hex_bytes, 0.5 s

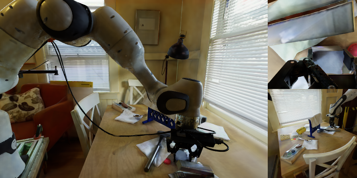R 205 409 472, -1 100 1, -97 -1 25, 58. Camera 430, 0 21 98, 100 -1 0

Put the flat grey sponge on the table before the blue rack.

7FC7E07D680E85884EE65
